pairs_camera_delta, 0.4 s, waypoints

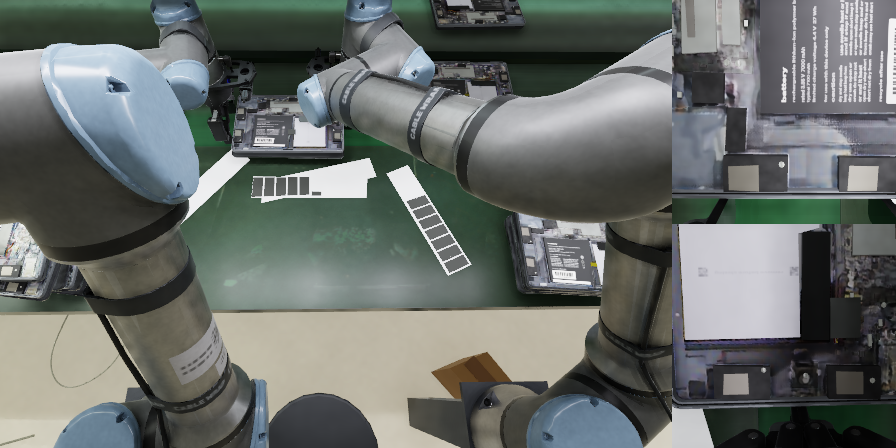R 29 -237 898, -8 41 91, -1 -91 41, 0. L -250 -231 903, 6 41 91, 1 91 -41, 88. Camera 761, 1 -41 -91

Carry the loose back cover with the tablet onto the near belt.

R: position x=-4 y=-32 z=+13 rotation rx=+0.0 ry=-0.6 rz=-0.6 | L: position x=+6 y=-32 z=+16 rotation rx=+0.1 ry=+0.1 rz=-0.3 grip=-1
